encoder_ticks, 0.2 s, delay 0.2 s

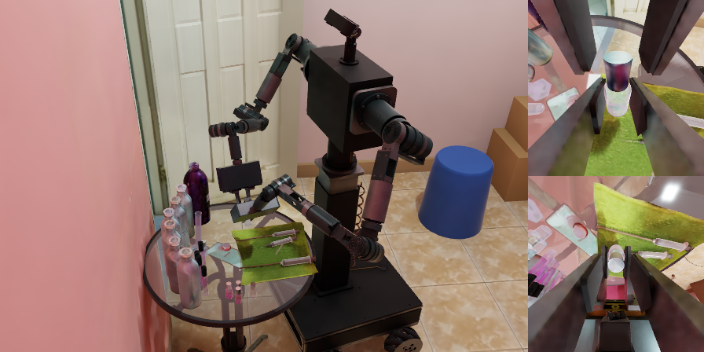R joints -54 101 53 -78 35 92 132, 417 88 133, 0 48 -88, -100 -8 -5, 28. L joints -123 -59 160 -111 -51 57 19, 417 109 96, 7 -61 -79, -100 -8 -3, 22. Camera 864 1539 1303, -28 -78 -56, -94 34 0
1430,3198,2645,1160,2447,3093,3551,28,654,1377,3871,784,1472,2691,2268,22

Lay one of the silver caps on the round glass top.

1441,3192,2623,1180,2463,3069,3561,7,654,1376,3870,784,1471,2692,2269,14
